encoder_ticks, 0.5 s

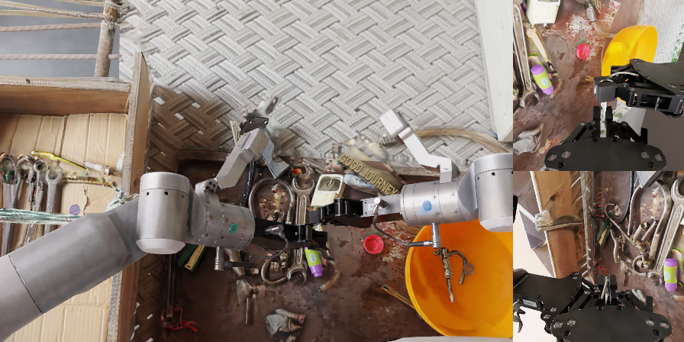R joints 49 50 -90 -91 126 35 2, 332 -36 145, 1 82 -57, 0 -57 -82, 5. L joints -31 42 68 -100 -127 35 25, 295 -31 145, -1 -77 -64, -1 -64 77, 5. Camera 131 53 988, 31 0 -95, 1 -100 0
2606,2613,1027,1010,3485,2448,2071,5,1693,2527,2826,905,604,2443,2329,5

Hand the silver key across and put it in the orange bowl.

2605,2614,1027,1012,3485,2447,2066,0,1692,2528,2826,904,604,2442,2329,32
